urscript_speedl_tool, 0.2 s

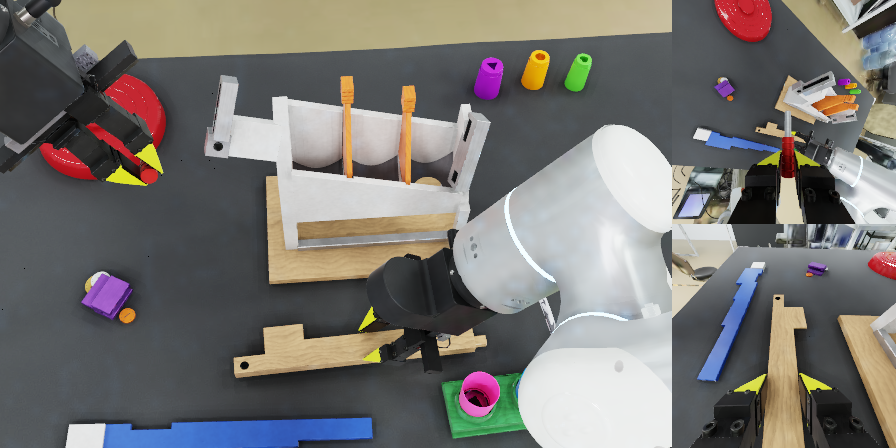R 45 813 336, -57 82 -6, -11 0 99, 32. L -161 513 369, 48 88 3, 78 -44 44, 13. Camera 842, 0 85 52, 100 0 0

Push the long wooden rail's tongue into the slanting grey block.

speedl(in_tool([0.103, 0.057, -0.115, -0.50, 0.21, -0.33]), a=5) # right
rq_move(198) # right
speedl(in_tool([0.000, 0.000, 0.000, 0.00, 0.00, 0.00]), a=5) # left
rq_move(255) # left
